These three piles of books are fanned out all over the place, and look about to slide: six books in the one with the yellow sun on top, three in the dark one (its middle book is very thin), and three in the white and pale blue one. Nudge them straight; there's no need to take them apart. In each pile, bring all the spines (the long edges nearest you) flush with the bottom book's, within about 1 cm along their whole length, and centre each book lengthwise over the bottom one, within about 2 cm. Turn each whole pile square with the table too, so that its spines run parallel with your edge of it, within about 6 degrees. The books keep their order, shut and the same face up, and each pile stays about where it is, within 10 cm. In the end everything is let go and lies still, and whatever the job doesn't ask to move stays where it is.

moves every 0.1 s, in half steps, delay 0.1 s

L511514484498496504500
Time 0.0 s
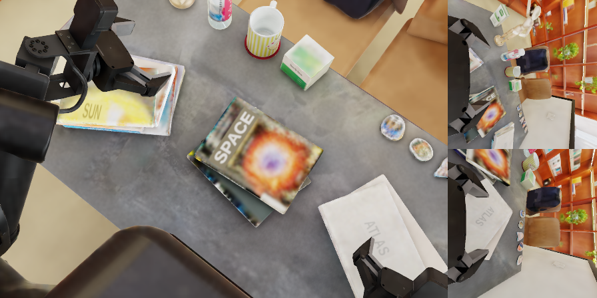C575 R582695254539558571587501451107e512652147 L476662337569557545555499416107e409657245

L521528467495492506500
L533538448492492506500
L535542444492490509500
L538542444492490509500
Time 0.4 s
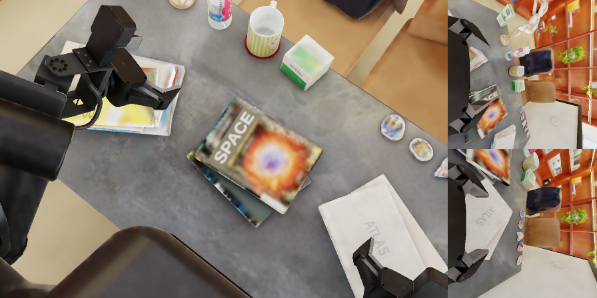C575 R582695254539558571587501451107e512652147 L480669331561562549562500421107e411657240

L540540443492492506500
L539542441490492507500e515498469
L537544443490490507500e516498471
L538542444490490507500
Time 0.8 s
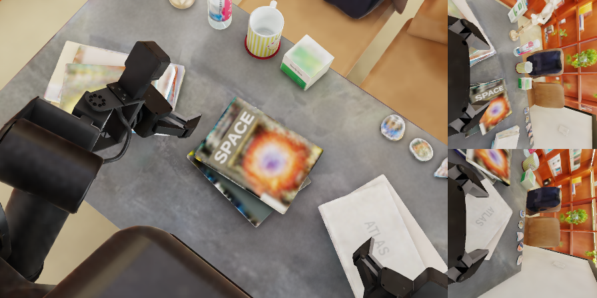C575 R582695254539558571587501451107e512652147 L486677321553568550568501427107e415657234

L539544441489490506500
L539544441489490506500
L535542444490490507500
L527538455492492509500
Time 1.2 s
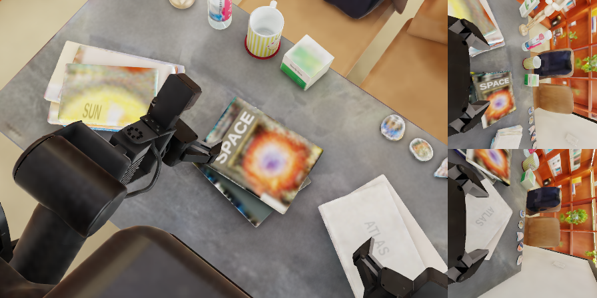C575 R582695254539558571587501451107e512652147 L493684311547573550573500432107e418657230

L521530464492494506500
L517524472495494504500
L511516484497494502500
L510516483
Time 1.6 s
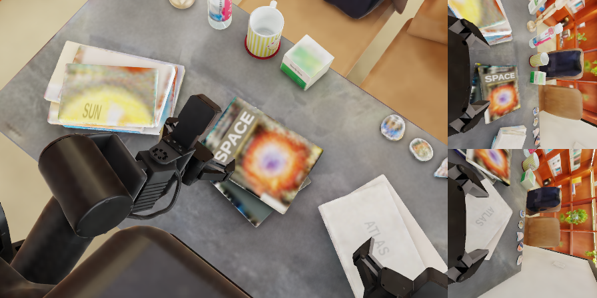C575 R582695254539558571587501451107e512652147 L497690304541577549576500436107e419657230

L508512487497496502500
L508512484
L506510491
L504508492498498501500
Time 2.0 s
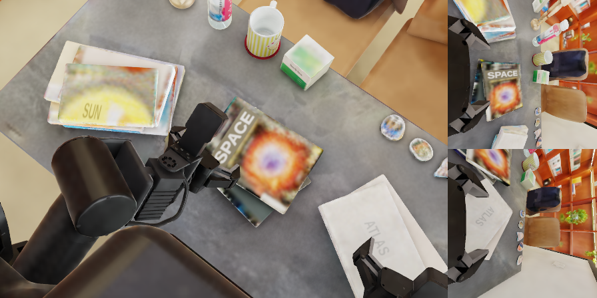C575 R582695254539558571587501451107e512652147 L499692302540578548578499437107e419657229

L503508490
L506508491
L507506492498498501500e491502514
L504508492e489502518
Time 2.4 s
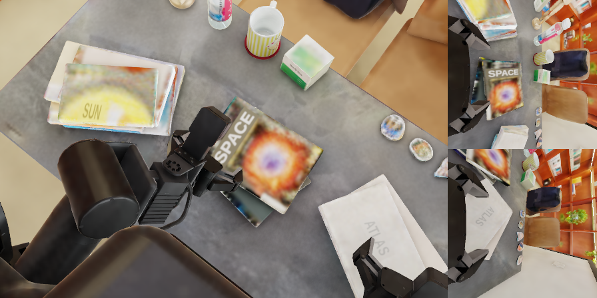C575 R582695254539558571587501451107e512652147 L500693300539579548578499438107e419657229

L498504504
hold
hold
hold
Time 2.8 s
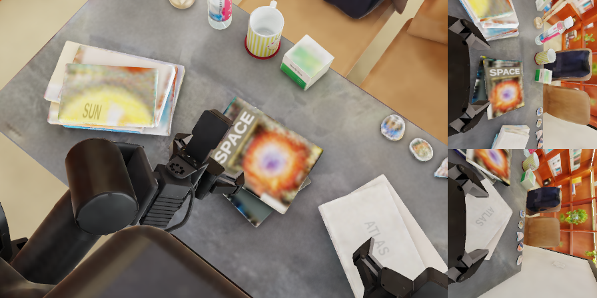C575 R582695254539558571587501451107e512652147 L500694299538579548579499439107e420658234

L526500515497502502500
L553500528492504506500
L571494542492504506500
L568494551495504506500
L570494548495504506500
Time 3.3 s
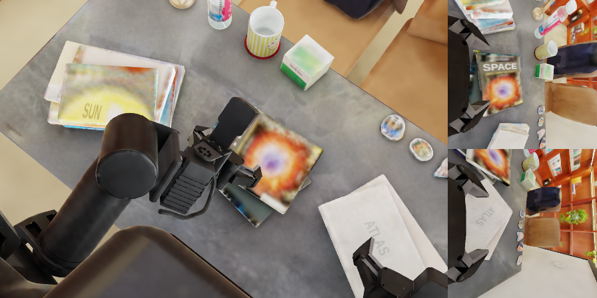C575 R582695254539558571587501451107e512652147 L510695303535584541577499436107e429661243

L551494535495502504500
L553494531495504504500
L561498532492504506500e553490575
L571496539493506508500
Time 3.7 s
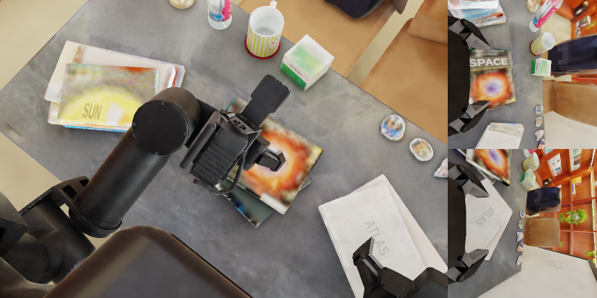C575 R582695254539558571587501451107e512652147 L520695309533587536575499434107e440662257

L549494533496504505500
L555492527495504504500e541480562
L561496529492506506500e548472571
L566496538494506509500
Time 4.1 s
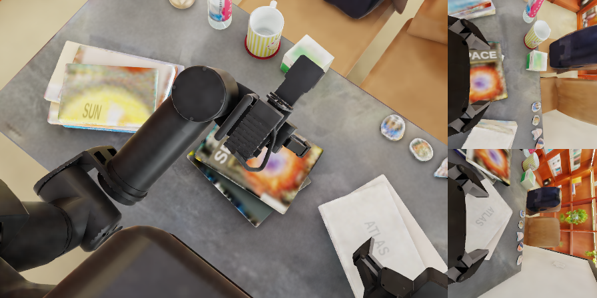C575 R582695254539558571587501451107e512652147 L531695314530591530573498432107e450658270

L550492530496504505500
L553498525495504504500e537464560
L560510527493506508500e541452572
L564512539496506511500
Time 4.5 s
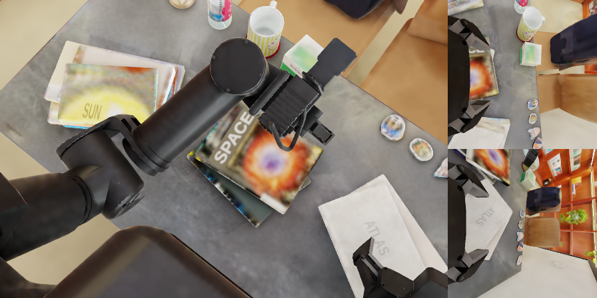C575 R582695254539558571587501451107e512652147 L542696319527593524571498430107e460652281

L541500529499504506500
L526520515500502503500
L519556506497502502500e502476533
L510560507e499474536
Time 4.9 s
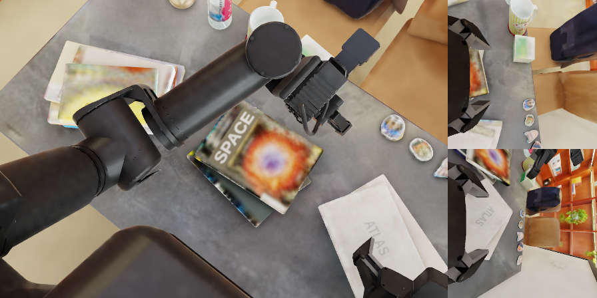C575 R582695254539558571587501451107e512652147 L551702323525595520570497428107e466644291

L498560514502502506500
L498566507
L497564500
L497566500
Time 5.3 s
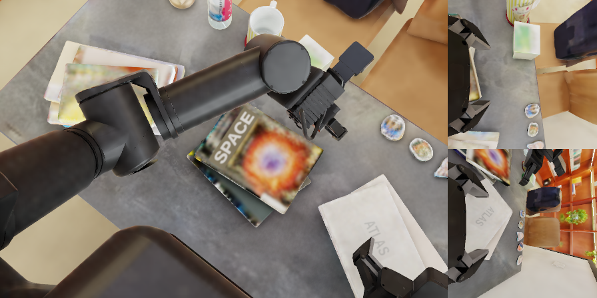C575 R582695254539558571587501451107e512652147 L551713325523595521569499428107e467641294

L499570498
L499552496e512488506
L488522484e489500508
L476502485
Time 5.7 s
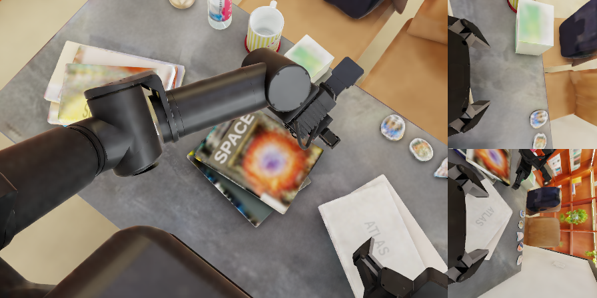C575 R582695254539558571587501451107e512652147 L551724324522595520569499428107e467642294

L471502474
L471506464
L474506462
L473508460
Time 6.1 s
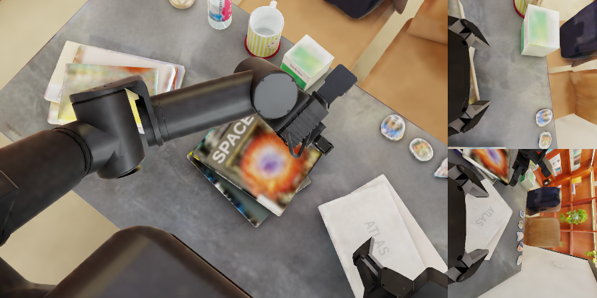C575 R582695254539558571587501451107e512652147 L547723320523595522569500428107e461645293

L473508460
L471510461e466514498
L468510464e463510500
L463512470
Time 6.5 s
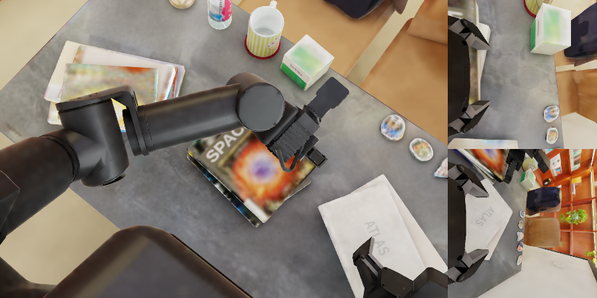C575 R582695254539558571587501451107e512652147 L543723313523595521570499428107e455648292

L481478484498504501500
L496446498498506501500
L480448497502506499500
L453470487504504495500
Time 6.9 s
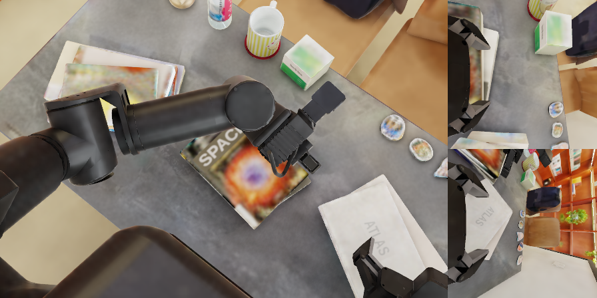C575 R582695254539558571587501451107e512652147 L539716310524595521567499426107e447650292

L430492472502504499500
L423500467500504500500
L428502466502506499500
L425506469502506499500
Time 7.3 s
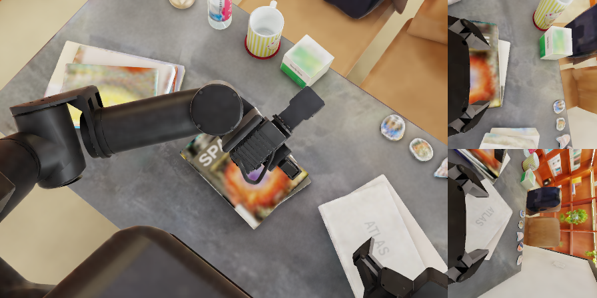C575 R582695254539558571587501451107e512652147 L528714306525594521565499424107e436651291

L449506478
L449504478500502500500
L443502473502504499500
L427504469502504499500
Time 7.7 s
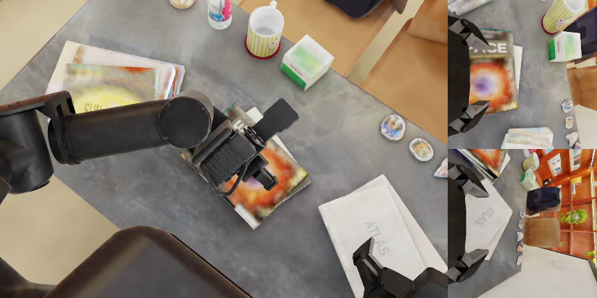C575 R582695254539558571587501451107e512652147 L515714300527594521562500422107e423651289

L449504478
L449504478500504500500
L441502474
L426504468502506499500
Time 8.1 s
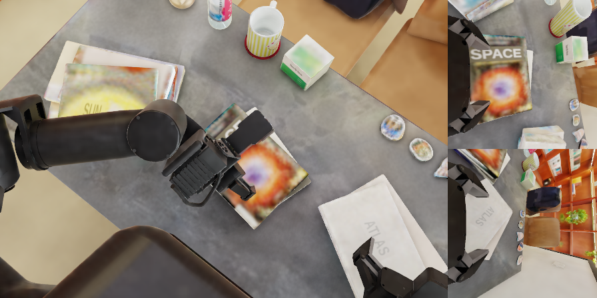C575 R582695254539558571587501451107e512652147 L506714297529593521561499421107e412649288

L449504475
L448504477e450484480
L441502474502504499500e440476480
L425506466
